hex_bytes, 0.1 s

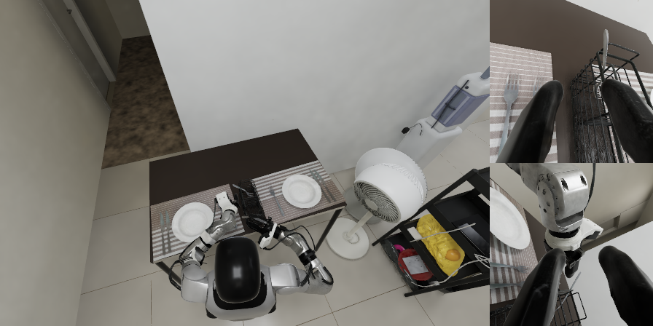R -3 841 363, -91 -10 41, 26 -90 36, 28. L -88 906 506, 3 43 90, 90 -40 17, 31. Camera 1061, -2 79 62, 100 3 0

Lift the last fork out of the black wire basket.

80080080080080080095C8138168007ED8037E189A
